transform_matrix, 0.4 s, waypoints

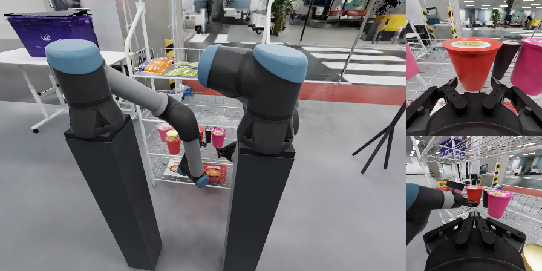R 485 -105 -429, 69 67 -27, 70 -72 0, 1. L 634 60 -501, 91 6 -40, 6 -100 0, 85. Camera -466 -144 323, 82 12 -57, 14 -99 0
right matrix: 0.191 0.695 0.693 0.485 0.186 -0.719 0.670 -0.105 0.964 0.001 -0.266 -0.429; gripper: 0.001
left matrix: 0.403 0.062 0.913 0.634 0.027 -0.998 0.056 0.060 0.915 0.002 -0.404 -0.501; gripper: 0.085

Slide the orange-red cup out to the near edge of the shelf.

right matrix: 0.189 0.696 0.693 0.485 0.185 -0.718 0.671 -0.105 0.964 0.001 -0.265 -0.430; gripper: 0.000
left matrix: 0.409 0.064 0.910 0.646 0.023 -0.998 0.060 0.066 0.912 -0.003 -0.409 -0.508
